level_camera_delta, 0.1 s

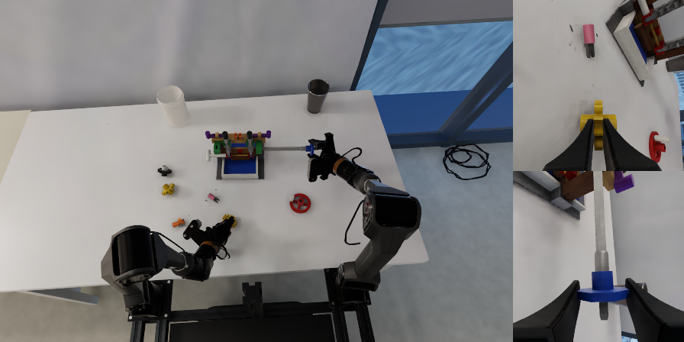R 168 843 557, -49 42 76, 1 -87 49, 46. L -126 941 326, 25 60 76, 58 -72 38, 9. Camera 979, -2 87 49, 100 3 0

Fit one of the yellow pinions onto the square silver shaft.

R500500500500500500454 L499498500500500500491
